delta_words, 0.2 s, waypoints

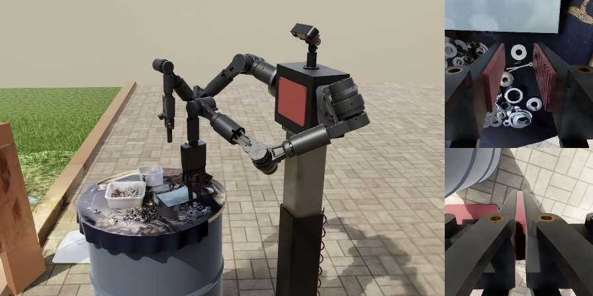R -261 740 2153, -1 100 -1, -34 0 94, 0. L -110 805 1651, 0 100 1, 83 0 55, 26. Camera 838, 0 34 94, 100 0 0

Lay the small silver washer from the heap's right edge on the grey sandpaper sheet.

R right 1 up 1 tipaway 0 L left 1 down 2 near 1 tipaway 0
